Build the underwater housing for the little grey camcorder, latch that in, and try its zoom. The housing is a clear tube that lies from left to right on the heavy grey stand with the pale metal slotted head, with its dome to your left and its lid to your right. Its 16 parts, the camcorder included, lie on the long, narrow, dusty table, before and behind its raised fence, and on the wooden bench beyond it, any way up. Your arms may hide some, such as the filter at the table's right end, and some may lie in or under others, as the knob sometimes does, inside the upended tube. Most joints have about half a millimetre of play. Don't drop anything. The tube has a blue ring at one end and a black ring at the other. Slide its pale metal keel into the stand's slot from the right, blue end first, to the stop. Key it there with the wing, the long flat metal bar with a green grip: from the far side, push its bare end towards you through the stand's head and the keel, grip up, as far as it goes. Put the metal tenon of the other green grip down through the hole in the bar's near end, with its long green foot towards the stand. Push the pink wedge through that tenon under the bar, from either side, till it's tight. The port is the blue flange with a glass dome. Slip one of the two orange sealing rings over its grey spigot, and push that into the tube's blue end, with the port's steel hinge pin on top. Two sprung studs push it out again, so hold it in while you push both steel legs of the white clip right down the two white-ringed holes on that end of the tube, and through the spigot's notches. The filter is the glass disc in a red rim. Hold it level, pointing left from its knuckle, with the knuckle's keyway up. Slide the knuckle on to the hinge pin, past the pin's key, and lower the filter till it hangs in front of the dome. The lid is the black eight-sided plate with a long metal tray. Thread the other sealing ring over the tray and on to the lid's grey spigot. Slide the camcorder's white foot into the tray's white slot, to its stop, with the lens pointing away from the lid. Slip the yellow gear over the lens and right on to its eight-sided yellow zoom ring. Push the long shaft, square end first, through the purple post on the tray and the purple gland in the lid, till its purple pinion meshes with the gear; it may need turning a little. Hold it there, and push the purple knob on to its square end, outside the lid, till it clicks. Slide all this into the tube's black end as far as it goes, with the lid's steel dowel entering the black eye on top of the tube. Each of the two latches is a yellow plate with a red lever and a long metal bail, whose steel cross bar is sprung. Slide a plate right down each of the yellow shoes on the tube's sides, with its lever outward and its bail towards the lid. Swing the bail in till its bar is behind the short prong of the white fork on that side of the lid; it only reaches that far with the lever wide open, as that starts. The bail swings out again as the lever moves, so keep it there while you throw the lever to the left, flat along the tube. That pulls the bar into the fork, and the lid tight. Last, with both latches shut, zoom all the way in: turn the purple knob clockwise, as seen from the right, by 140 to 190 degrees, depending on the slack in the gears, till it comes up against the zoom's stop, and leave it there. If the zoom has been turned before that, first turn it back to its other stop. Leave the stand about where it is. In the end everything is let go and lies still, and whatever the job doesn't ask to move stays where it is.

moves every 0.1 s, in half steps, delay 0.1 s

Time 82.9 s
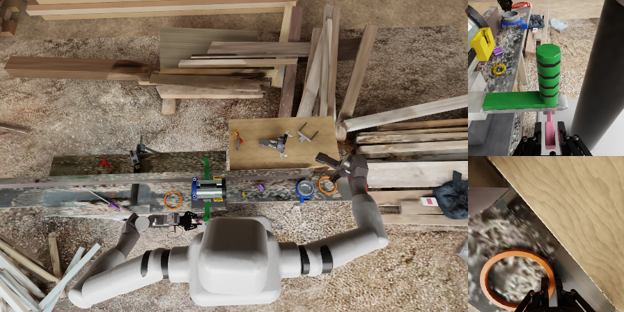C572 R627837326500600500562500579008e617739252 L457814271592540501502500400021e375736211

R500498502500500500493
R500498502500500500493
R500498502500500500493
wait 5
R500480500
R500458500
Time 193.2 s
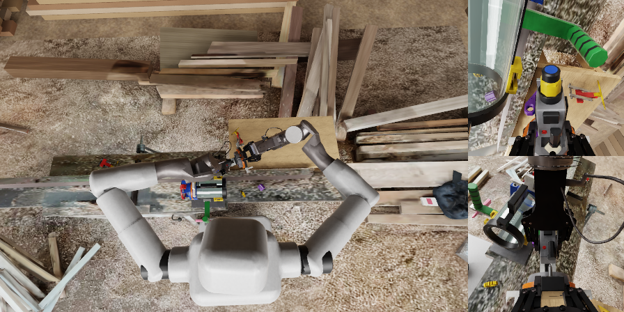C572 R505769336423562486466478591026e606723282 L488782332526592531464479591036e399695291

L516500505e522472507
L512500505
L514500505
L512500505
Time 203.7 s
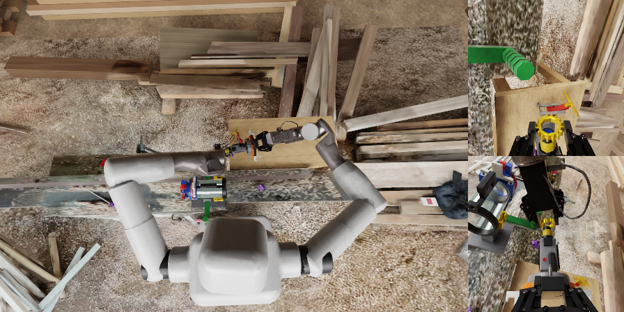C572 R518766350418557502483473595026e611721278 L481782347502588547484454587037e415682295

L516500501e534472500
L510496508
L512498507
L510500502
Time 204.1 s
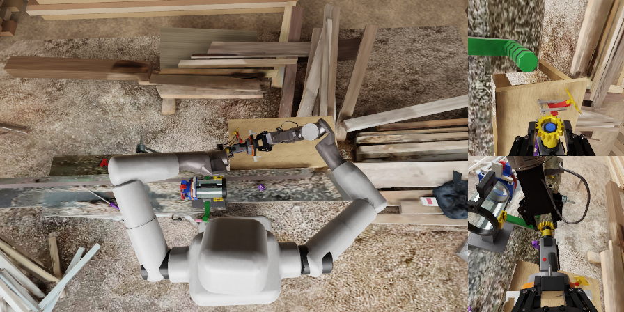C572 R518766350418557502483473595026e611721278 L484782347502588547483454587037e420679295

L510500502e524482499
L512500503e528480497
L510498504
L512498505
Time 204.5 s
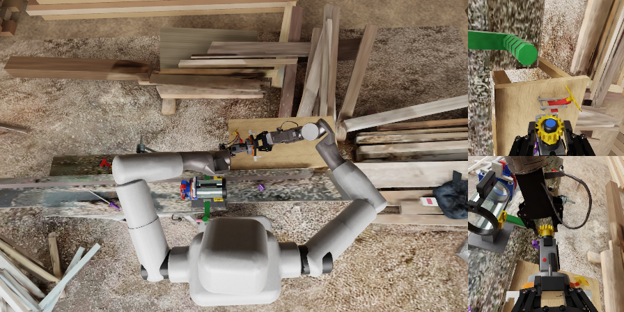C572 R518767350418557502483473595026e611721278 L486783348502588547483454587037e423678296

L512500503
L514500501
L512500501
L512500503
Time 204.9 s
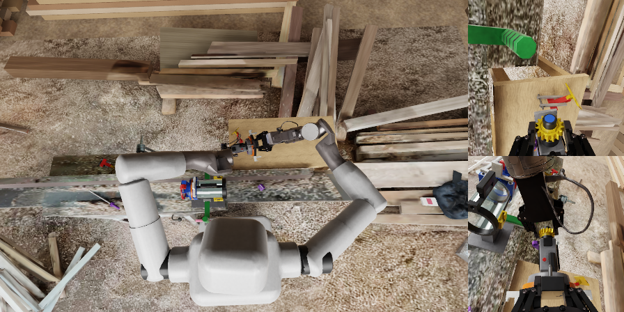C572 R518767350418557502483473595026e611721278 L488783348502588547483454587037e426678296

L512500503
L512500501e516494501
L508500500e512494499
hold
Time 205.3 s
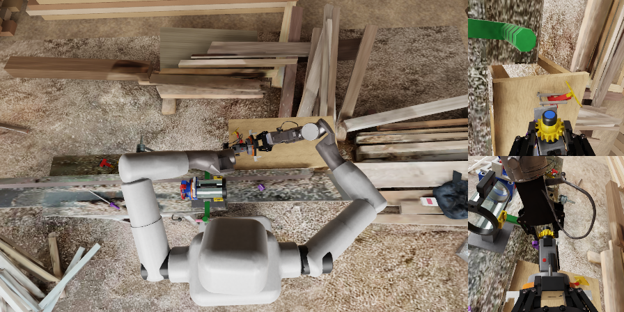C572 R518767350418557502483473595026e611721278 L490783349502588547483454587037e428677296

hold
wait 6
L500498500500500500514
L500498500500500500509
L500500500500500500506
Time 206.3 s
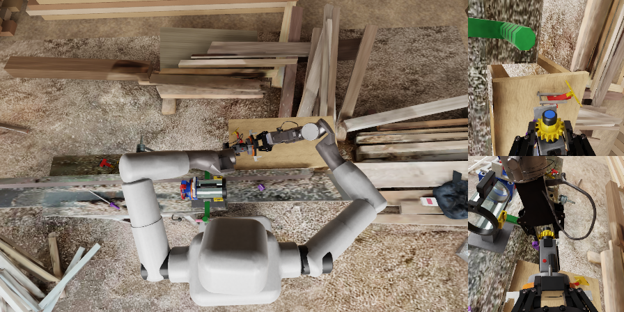C572 R518766350418557502484473595026e611721278 L490783349502588547483454587041e428677296

hold
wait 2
L496484490
L497466482
L499458482
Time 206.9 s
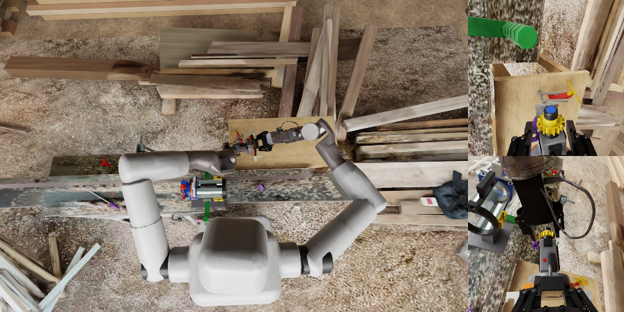C572 R518766350418557502484473595026e611721278 L490781347502589546483455588045e428676296

L497462484
L496478490
L498492498e504486492
Le508490494
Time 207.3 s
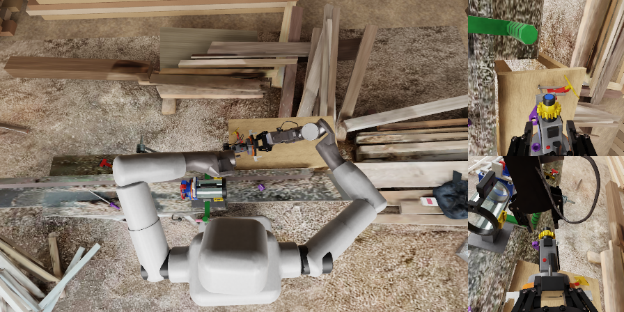C572 R518766350418557502484473595026e611721278 L491775345502588547483454587045e426672293

L496500500
L496500500
L496502500
L496502500
L496502500
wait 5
R514500503492504500490 L478502499494494494490
R530502505482508497490 L456504498491488488490
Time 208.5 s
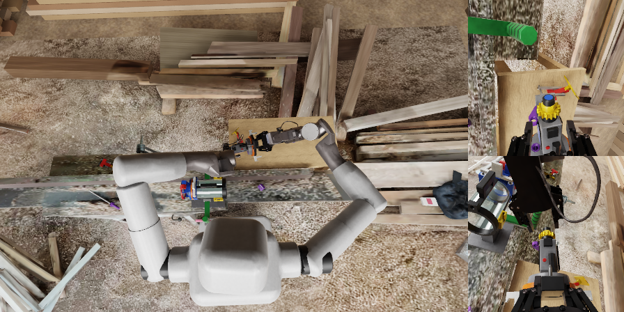C572 R518766350418557501484474595026e611721278 L490775344503589546482455588043e425671292

R549502514472514495490 L414508496485476479494
R559502517466516492490 L390514489479466471500
R549504514472512495490 L373518484480454467500
R535502512480508497490 L373520478482446467500
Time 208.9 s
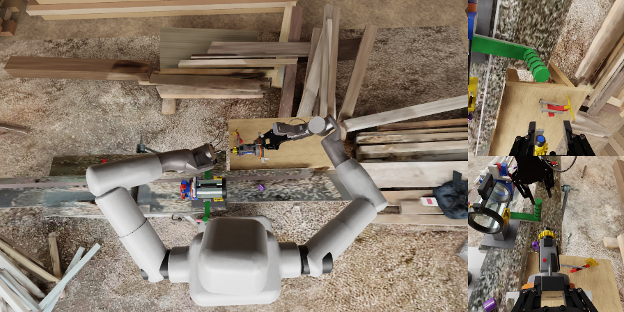C572 R528767351420560497491494599026e610720279 L472777343510593536459471586036e406675286

R518502505490504498490 L375524472483442471500e366576421
R506502502 L377526472485440473500e378588412
L383534466483440475500
Re502482502 L381536466483440483500
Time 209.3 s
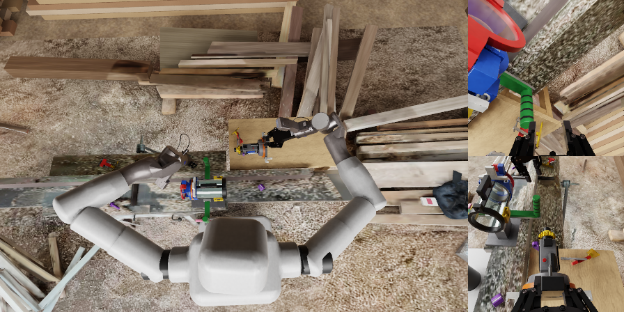C572 R531767353420560495494500600026e609719280 L447782337516594531423492563036e381687270

Re502480502 L380540464483442489500
R506500500 L380538464482444491500e454564418
R504498502 L380540460480446493500e464566422
L384542458480446493500
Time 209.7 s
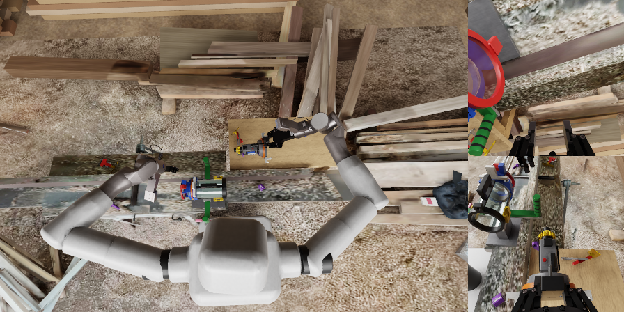C572 R530767352420560495494500600026e609717280 L422790330511596524404505527036e370698254

L386544456480446497500
L384546452480446499500
Re502484500 L386546448480448499500
Re502482500 L386548446480448501500
